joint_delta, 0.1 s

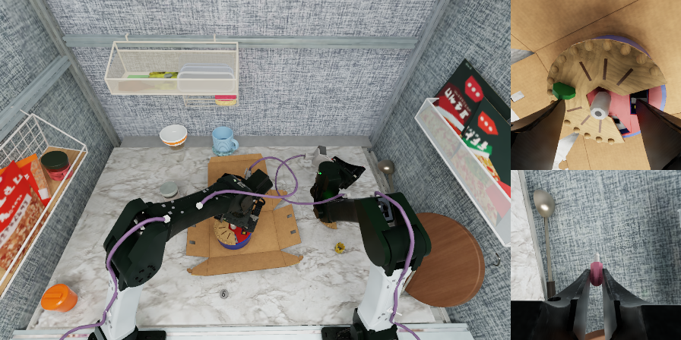R joints 11 112 54 55 55 -73, 463 -381 178, 71 -71 -3, -16 -20 97, 13. L joints -46 120 95 -53 -20 -23, 327 36 70, 39 9 -92, -31 -93 -22, 76. Camera -76 -17 806, 65 -2 -76, -2 -100 1

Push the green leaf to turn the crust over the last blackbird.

R500500500500500500487 L523477475532560531501
